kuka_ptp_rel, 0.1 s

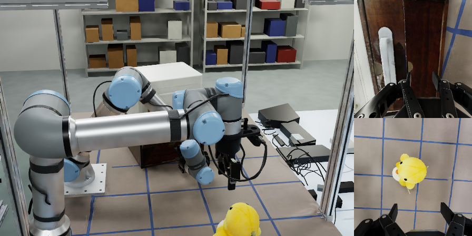R joints 93 -85 83 -90 -91 -2, 535 -220 344, 1 -2 -100, 7 -100 2, 87. L joints -96 -127 -101 -108 155 -69, 469 427 83, -25 95 -18, 5 -17 -98, 49. Camera 256 -1149 988, 12 90 -41, 99 -13 0

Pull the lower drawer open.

R: GRIP(87.8)
L: PTP_REL {A1 0.48, A2 0.11, A3 -0.63, A4 1.04, A5 0.44, A6 0.52}
L: GRIP(49.6)
